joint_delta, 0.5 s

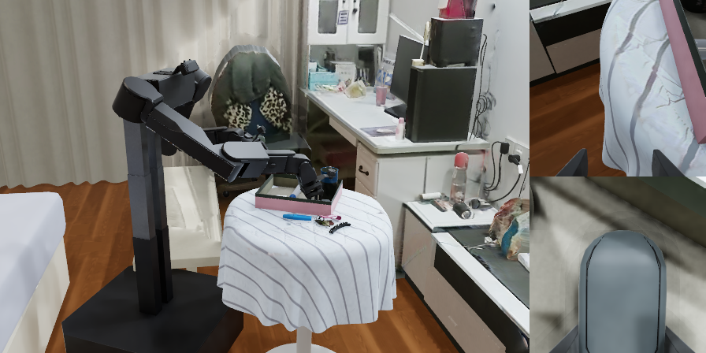R joints -58 -6 79 -50 -62 -23 58, 548 112 17, 29 19 -94, 53 -85 -1, 42. L joints -32 -17 22 126 26 -6 -38, 274 342 92, 87 2 -50, 2 -100 -1, 36. Camera 993 -1662 788, -32 88 -34, 94 34 0

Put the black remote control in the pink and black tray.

R503492502501503496501515 L500500500500500500500499
